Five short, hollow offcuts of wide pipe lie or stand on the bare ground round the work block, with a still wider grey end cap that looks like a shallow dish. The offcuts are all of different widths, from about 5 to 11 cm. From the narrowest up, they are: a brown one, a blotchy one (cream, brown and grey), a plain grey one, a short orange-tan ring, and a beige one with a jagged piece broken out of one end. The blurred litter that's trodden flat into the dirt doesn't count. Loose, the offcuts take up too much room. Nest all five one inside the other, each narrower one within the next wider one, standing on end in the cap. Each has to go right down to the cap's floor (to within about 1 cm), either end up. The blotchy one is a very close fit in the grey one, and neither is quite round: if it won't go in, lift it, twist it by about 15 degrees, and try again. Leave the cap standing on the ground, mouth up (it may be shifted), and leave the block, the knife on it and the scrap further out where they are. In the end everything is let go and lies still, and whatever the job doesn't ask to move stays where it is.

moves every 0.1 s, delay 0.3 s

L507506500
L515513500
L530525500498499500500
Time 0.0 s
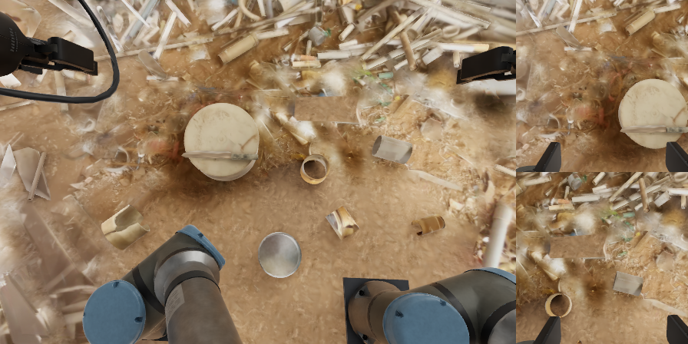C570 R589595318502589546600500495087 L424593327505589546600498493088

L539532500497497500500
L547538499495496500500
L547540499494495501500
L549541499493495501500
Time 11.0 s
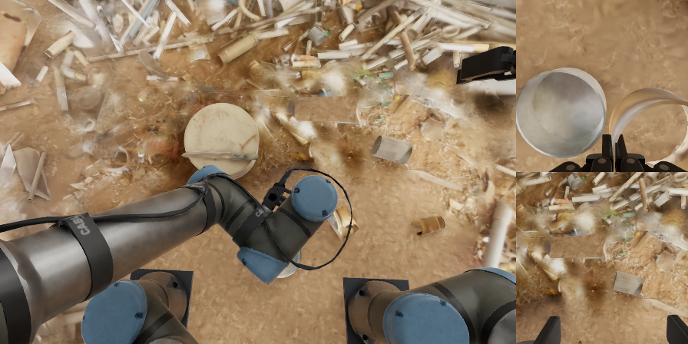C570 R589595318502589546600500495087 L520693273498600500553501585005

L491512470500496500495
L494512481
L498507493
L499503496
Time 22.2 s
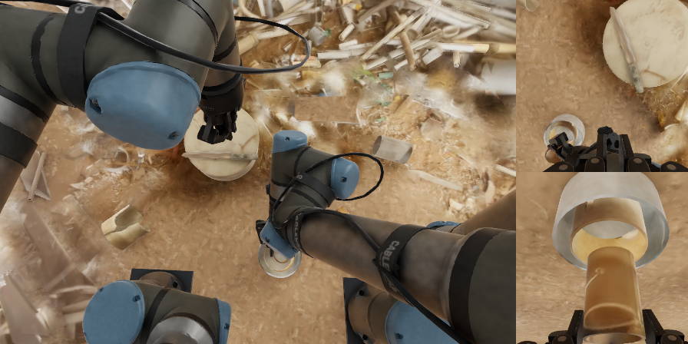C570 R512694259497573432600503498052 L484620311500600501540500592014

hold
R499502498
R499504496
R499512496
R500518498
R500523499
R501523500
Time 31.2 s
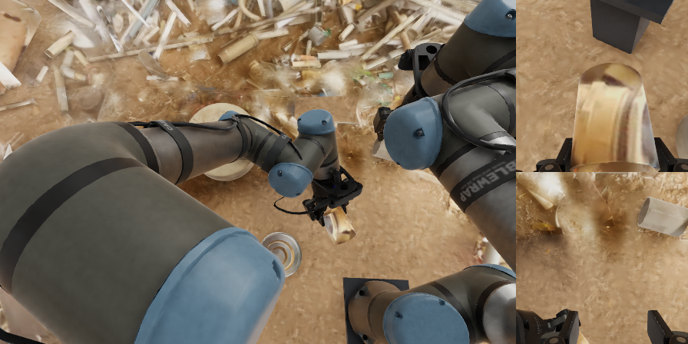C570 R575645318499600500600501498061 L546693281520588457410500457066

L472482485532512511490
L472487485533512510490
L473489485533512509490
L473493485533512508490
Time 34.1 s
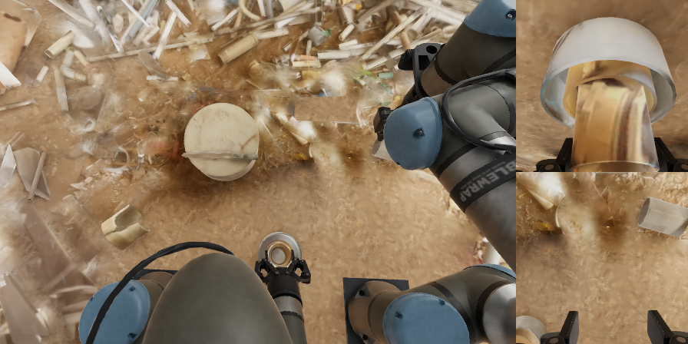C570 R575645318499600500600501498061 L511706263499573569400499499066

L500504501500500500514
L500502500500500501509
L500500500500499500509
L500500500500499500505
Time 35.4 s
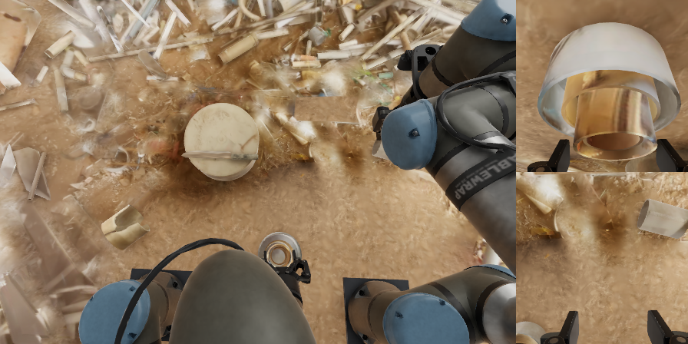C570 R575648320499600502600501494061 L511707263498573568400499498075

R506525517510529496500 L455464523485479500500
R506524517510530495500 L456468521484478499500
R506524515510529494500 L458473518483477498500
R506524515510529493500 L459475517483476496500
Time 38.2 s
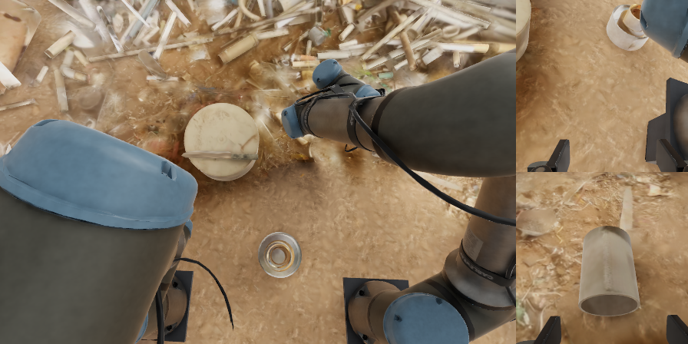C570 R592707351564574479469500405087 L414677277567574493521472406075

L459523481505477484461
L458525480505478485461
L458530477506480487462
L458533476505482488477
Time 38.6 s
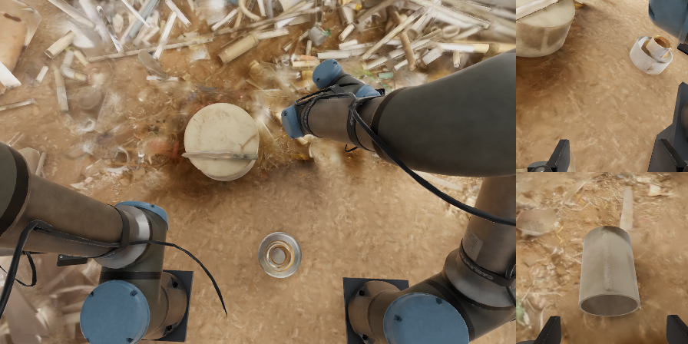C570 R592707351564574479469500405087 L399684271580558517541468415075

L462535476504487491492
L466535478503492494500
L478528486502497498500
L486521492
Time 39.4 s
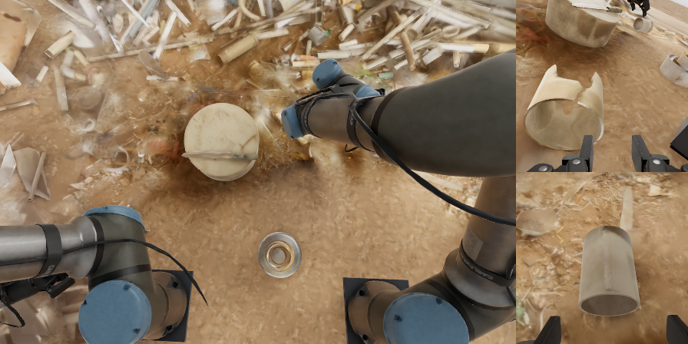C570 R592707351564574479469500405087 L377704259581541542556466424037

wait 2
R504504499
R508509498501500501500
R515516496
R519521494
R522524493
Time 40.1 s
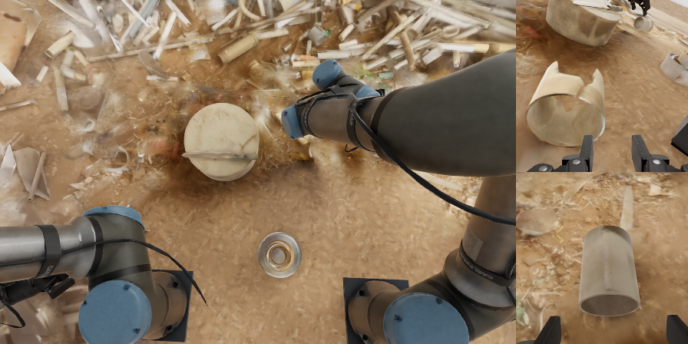C570 R593708351564574479469500405087 L377704259581541542556466424037

R522524493
R519522494
R517520495
R512514497
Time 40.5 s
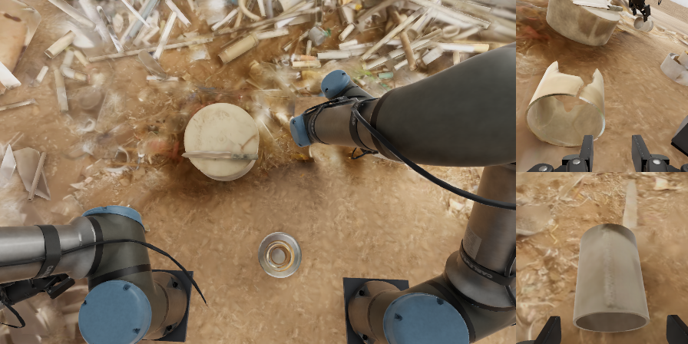C570 R601716348563575480469500405087 L377704259581541542556466424037

R509509498
R504504499500500501460
R503502499500500501460
R501500499500500501460
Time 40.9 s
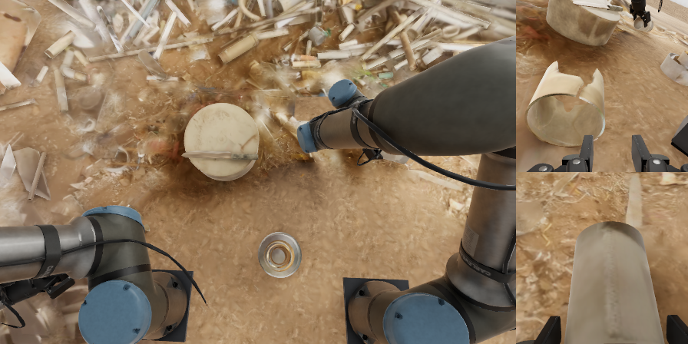C570 R605722347563575480469500405087 L377704259581541542556466424037

R500499500500500500460
R500499500500500500460
R500499500500500500460
hold
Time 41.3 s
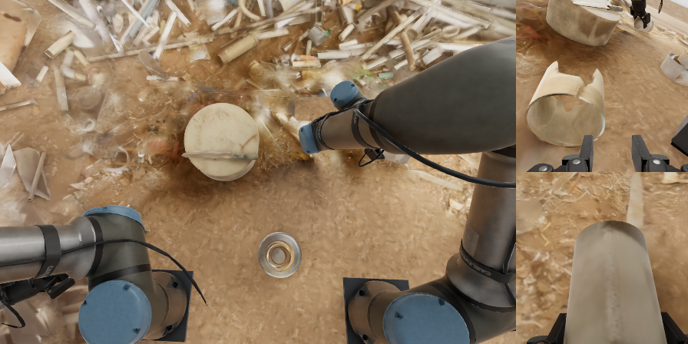C570 R606723347563575480470500405074 L377704259581541542556466424037

R497490498
R494481495
R483466485
R475459477500501501490
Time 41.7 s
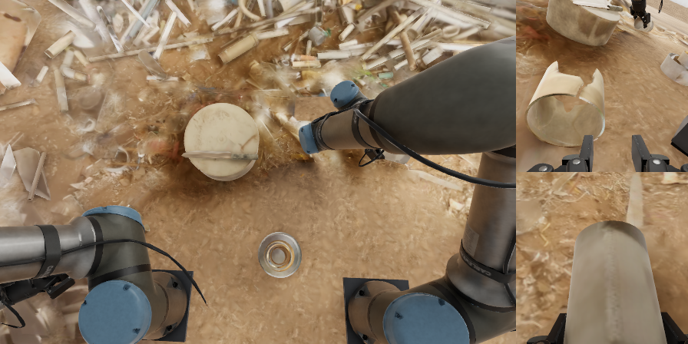C570 R606722346563575480470500405074 L377704259581541542556466424037

R464457467502508505490
R459462463503514508490
R455469460505521512490
R455473460507524514490
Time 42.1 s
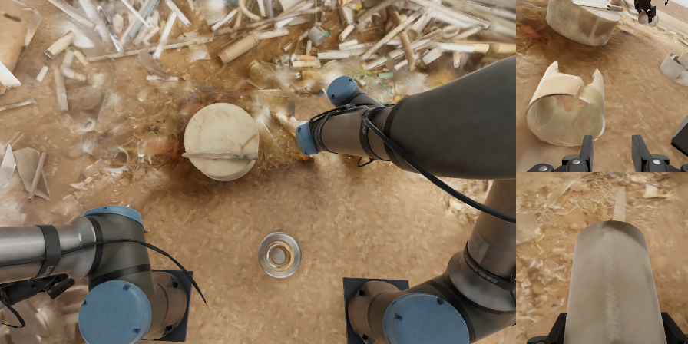C570 R598708339561576479467500406074 L377704259581541542556466424037

R456478461510528516490
R457479461511529515490
R458482463513530514490
R458484464514531513490
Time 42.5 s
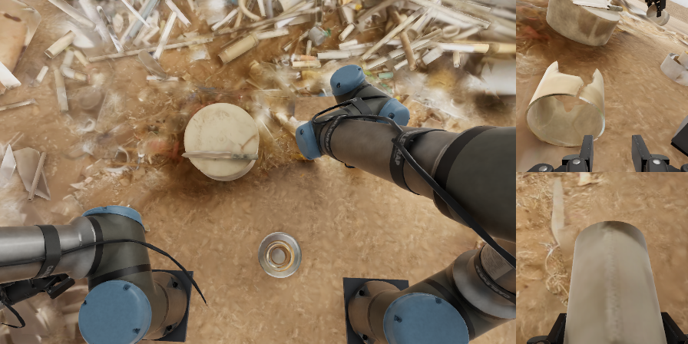C570 R581698325539587471441500419074 L377704259581541542556466424037

R459486465516531512490
R460487465516531511490
R461488466517530509490
R461489467518530508490
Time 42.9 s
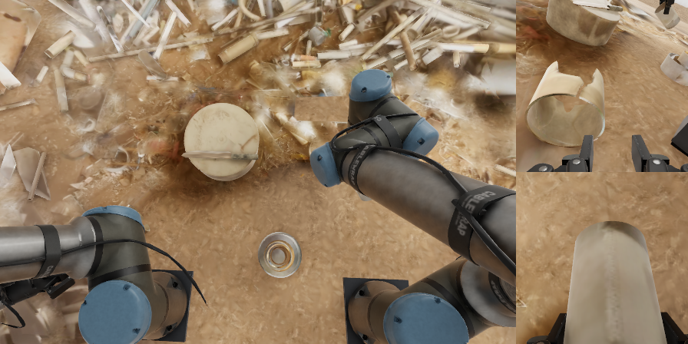C570 R566692312513597477415499448074 L377704259581541542556466424037

R464490469518528505490
R466491471517527503490
R469492474515524501490
R471493476514522501490
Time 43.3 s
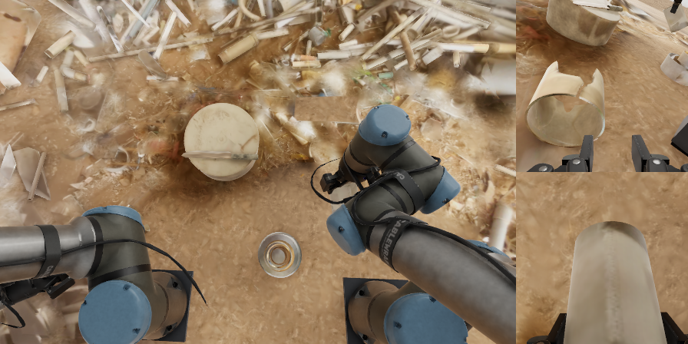C570 R551687299498600498401498483074 L377704259581541542556466424037

R475494477513520500490
R475495478513520499490
R475495477512519498490
R474496477512519497490
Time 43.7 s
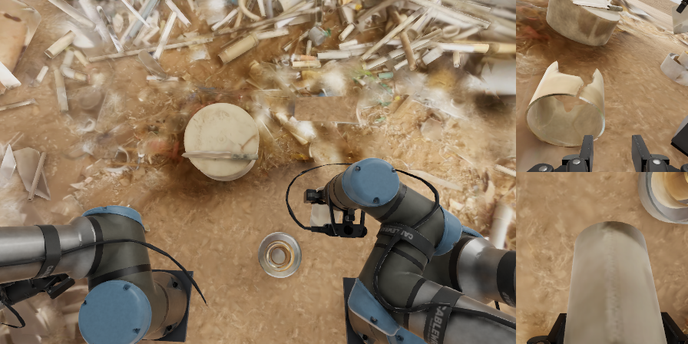C570 R541684290499599517401497512075 L377704259581541542556466424037

R472496475512519496490
R469496473512520496490
R467498471510516496490
R467501470508513497490
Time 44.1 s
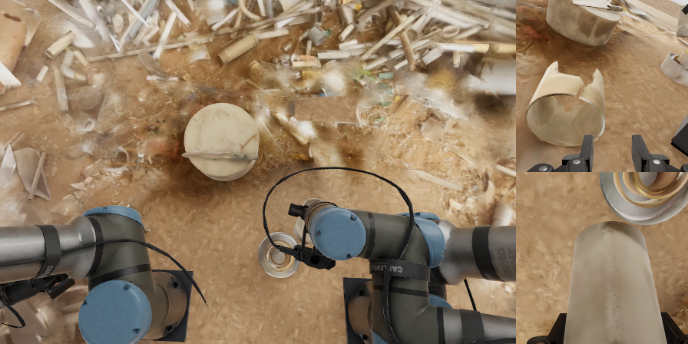C570 R532683283507595529406497533075 L377704259581541542556466424037

R475505477504506498490
R483507484501503499490
R492505493
R496502497
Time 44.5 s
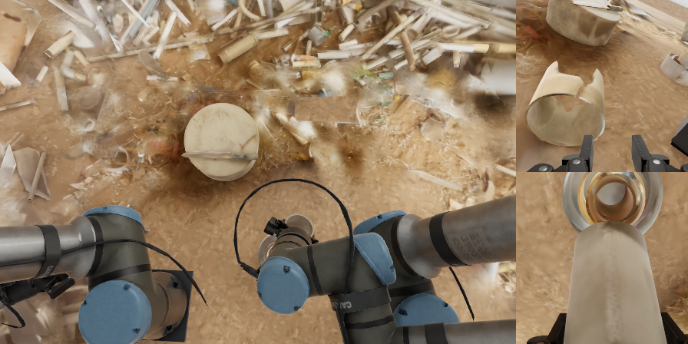C570 R519683272519590539414496551075 L377704259581541542556466424037

hold
hold
hold
R500502499
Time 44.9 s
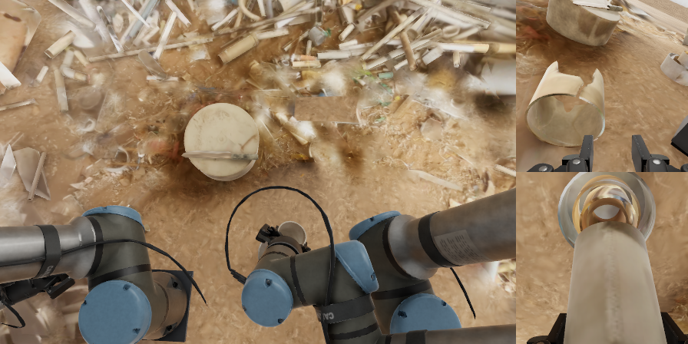C570 R518684270519590538414497551075 L377704259581541542556466424037

R500505499
R500507498
R500508498
R500509499
R500510500
R500509499
R499508498
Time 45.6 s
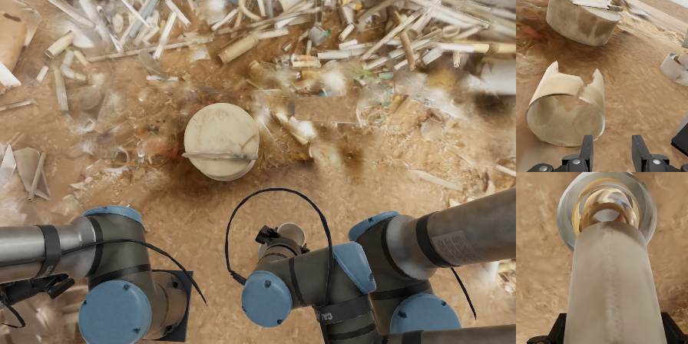C570 R517687269519591538414497551075 L377704259581541542556466424037

R498505495
R496502492
R497500494
R497500494504500498490
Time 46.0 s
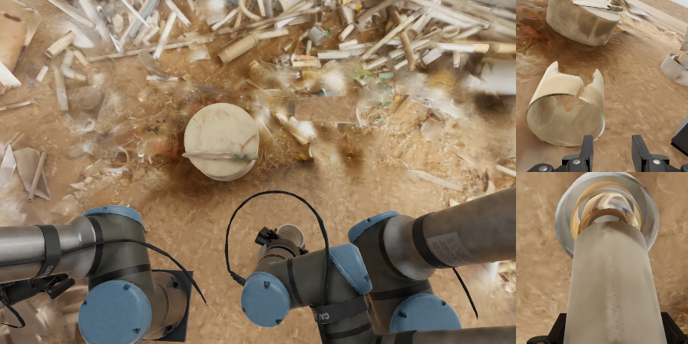C570 R517689269519590538414497551075 L377704259581541542556466424037

R497500494508500496490
R496499494508500496490
R496499494508500496490
R496499493509501495490
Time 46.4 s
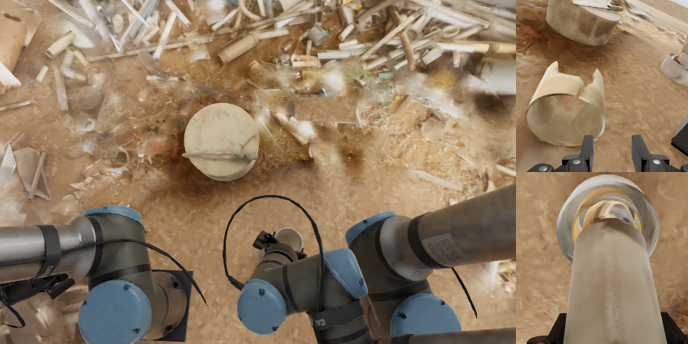C570 R515690266521588542414496551075 L377704259581541542556466424037

R497500494508500496490
R497500495508500495490
R496501495509500495490
R496500495508501495490
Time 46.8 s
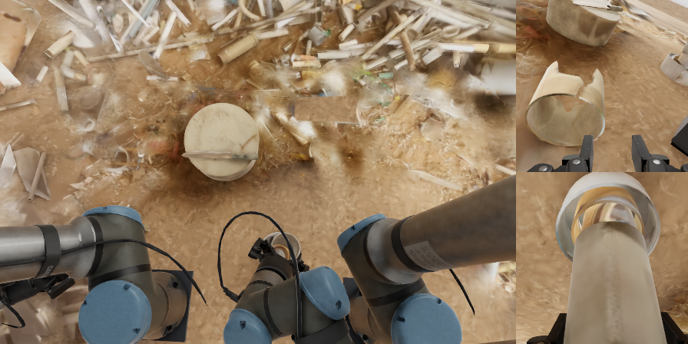C570 R514689264527582551414496551075 L377704259581541542556466424037

R497502495507500496490
R497504495508500495490
R497504495508500496490
R499505499504500498490
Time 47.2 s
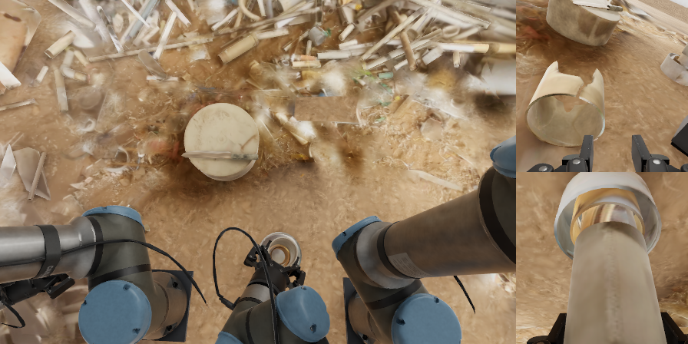C570 R513690262531576557414496551075 L377704259581541542556466424037

R500507502
R502508503
R503507504
R504506504
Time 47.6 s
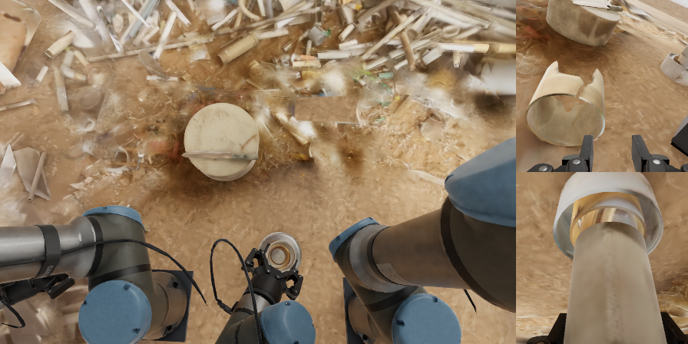C570 R512692261534571562414496551075 L377704259581541542556466424037

R503506504
R502507503
R501509502
R501510501
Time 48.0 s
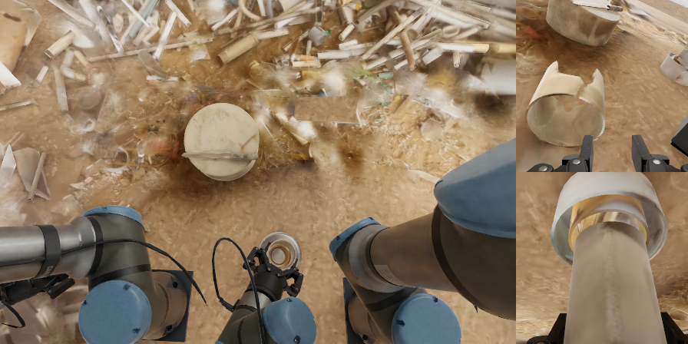C570 R513694262534571562414496551075 L377704259581541542556466424037

R501510501
R501510501
R500511501
R500510501
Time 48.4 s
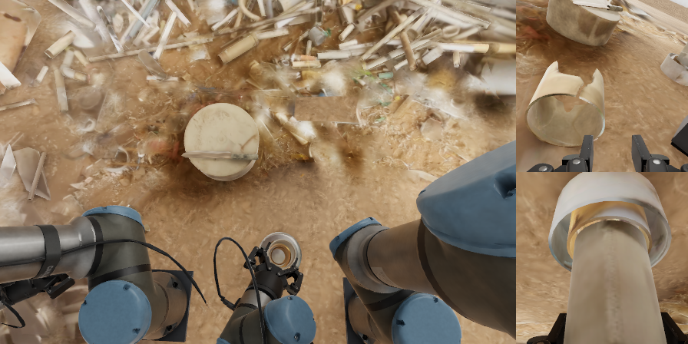C570 R513697262534571562414496551075 L377704259581541542556466424037

R500510501
R501510501
R501510502
R501510502
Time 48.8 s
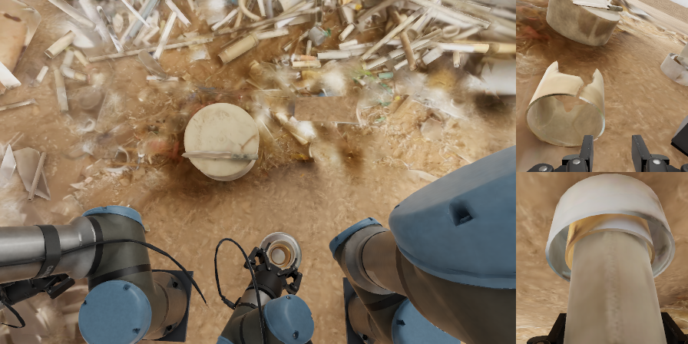C570 R513701262534571562414496551075 L377704259581541542556466424037

R501510501
R501511501
R501510501
R500508501
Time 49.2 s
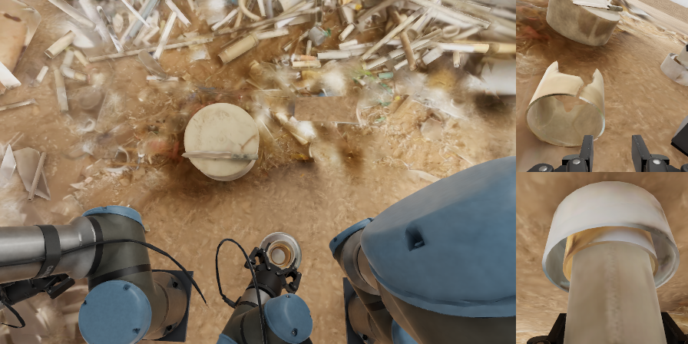C570 R513704263534571562414496551075 L377704259581541542556466424037

R500505501
R501503501500500500514
R500501501500500500509
R501500501500500500509
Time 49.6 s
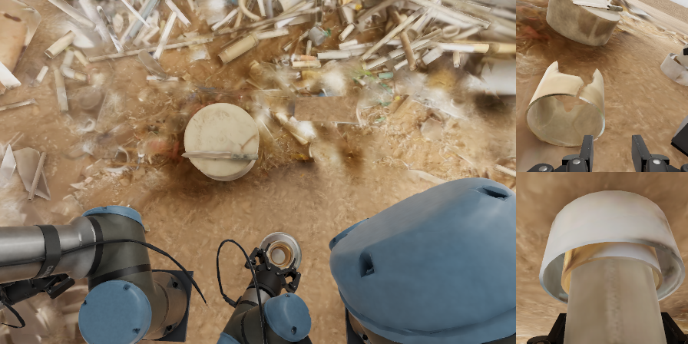C570 R513708263534571562414496551075 L377704259581541542556466424037

R500500501500500500506
R501500500
hold
hold
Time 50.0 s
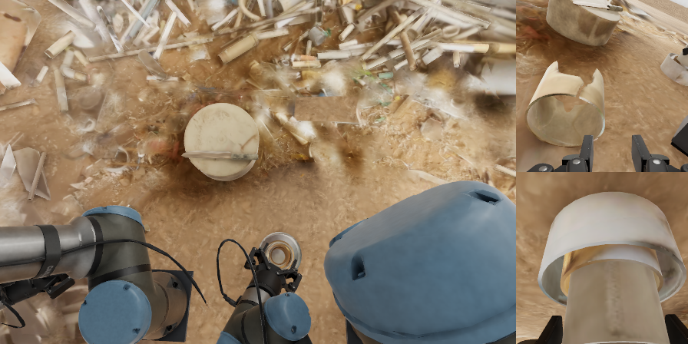C570 R513708263534571562414496551083 L377704259581541542556466424037

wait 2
R500490500 L504503503500499499500
R500480500 L508507506500498498500
R506463505 L516513511501498498500
R513454510 L520517513
R524451521495500503500 L524518515
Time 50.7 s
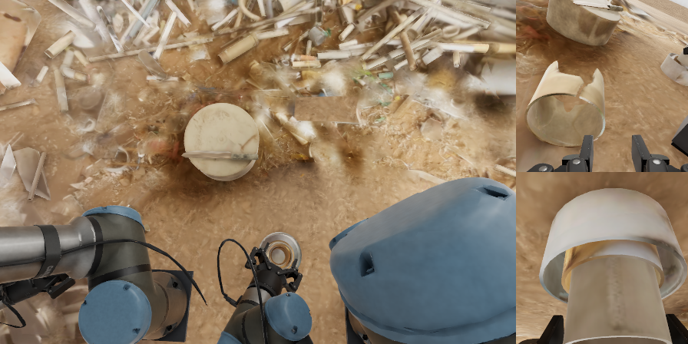C570 R513706263534571562414496551083 L377705259581541542556466425037

R529455527491500504500 L524516516
R534462532488500506500 L523513515
R534465532488499506500 L521511513
R534469532487499507500 L516508509
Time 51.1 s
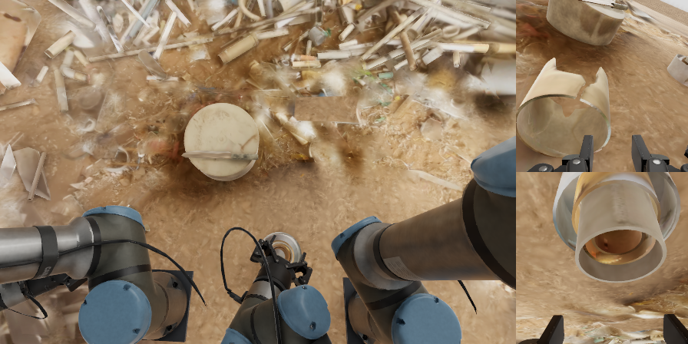C570 R521689269532575558414496551083 L386711264581540544557466425037

R533470531487499507500 L511505506
R531473529488500507500 L505502503500499500464
R530475528488500507500 L502501502500499500464
R527478526489500506500 L501500501500499499464
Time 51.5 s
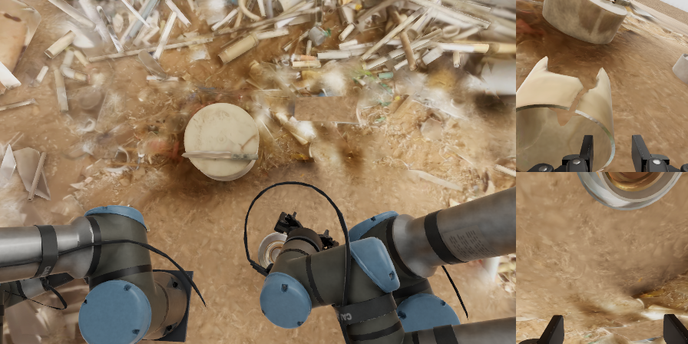C570 R533676281525586545414498551083 L392715268581540544557466425037

R527479525489500506500 L500500500500500500480
R525480524490500505500 L500500500500500500495
R526480524489500506500 L500500500500500500495
R526480524489499505500 L501499500500500500495
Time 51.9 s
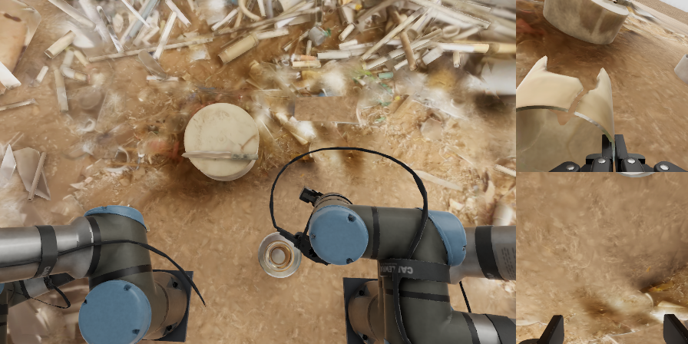C570 R543669289518592534414498552083 L392715268581539544558466426006

R527479525489499506500
R528479527489499505500
R529478528489500506500
R531477530489500506500
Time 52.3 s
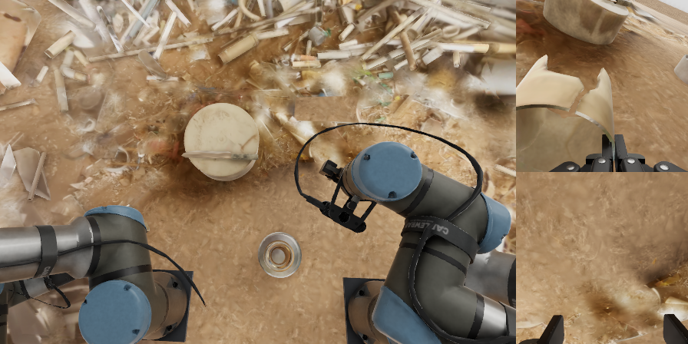C570 R554661299510598519414499551083 L392715268580539544558466426006

R532476531490500506500
R532477530491499504500
R530478529493499503500
R523483522496500502500
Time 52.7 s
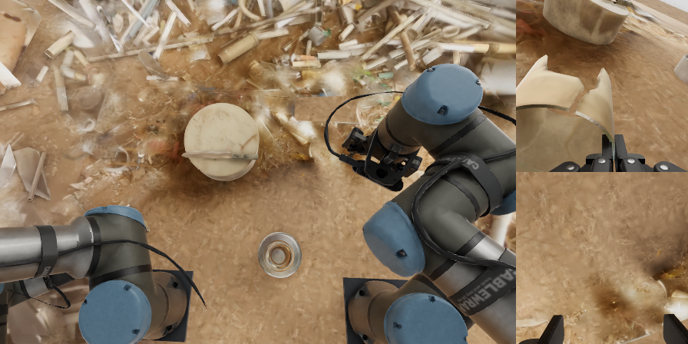C570 R565652310503600506414499552083 L392715268580539544558466426006

R516488515
R507495506
R503498503
hold
